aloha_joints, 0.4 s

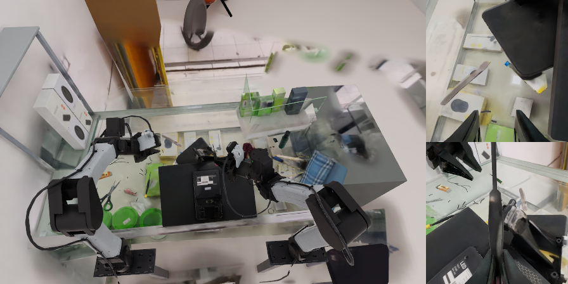R joints 29 86 31 39 -30 2, 310 -42 145, 48 84 -25, 83 -53 -19, 7. L joints 0 99 69 -32 39 71, 399 204 121, 36 -63 -69, -93 -25 -26, 28. Camera -103 -3 937, 53 -3 -85, -6 -100 0
[0.002, 1.733, 1.203, -0.562, 0.687, 1.246, 0.29, 0.502, 1.506, 0.538, 0.673, -0.529, 0.041, 0.07]

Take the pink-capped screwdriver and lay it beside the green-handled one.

[-0.046, 1.547, 0.958, -0.224, 0.892, 0.926, 0.30, 0.495, 1.720, 0.584, 1.075, -0.685, 0.000, 0.00]
